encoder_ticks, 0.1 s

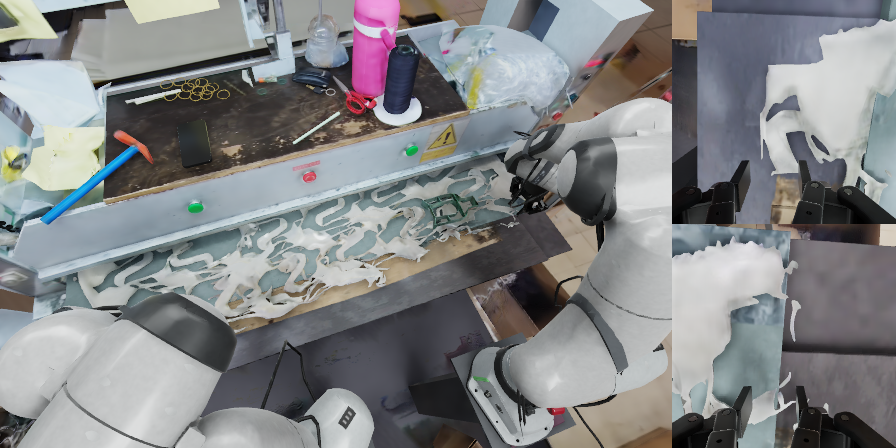R joints -5 25 -30 -129 24 148 31, 431 -571 97, 0 0 -100, -100 -8 0, 40. L joints 35 16 10 -140 -7 155 -44, 335 600 93, 0 -1 -100, 100 8 0, 44. Camera 79 181 1010, 46 -15 -88, -31 -95 0
1990,2333,1706,582,2326,3735,2395,40,2451,2229,2161,459,1970,3807,1543,44

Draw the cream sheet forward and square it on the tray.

1989,2340,1710,581,2334,3743,2390,41,2451,2236,2159,460,1967,3815,1545,44
